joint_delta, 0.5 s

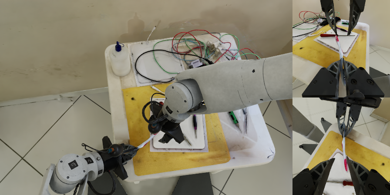R joints 17 -67 -51 -104 48 9 35, 302 -21 95, -19 29 -94, 84 54 -1, 39. L joints 121 -69 -86 -118 13 21 -55, 270 51 60, 34 -71 -61, -89 -45 4, 7. Camera 120 25 846, 40 -3 -92, -6 -100 0

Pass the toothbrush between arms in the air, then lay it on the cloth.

R537548474472478477516501 L629376494462509516645493
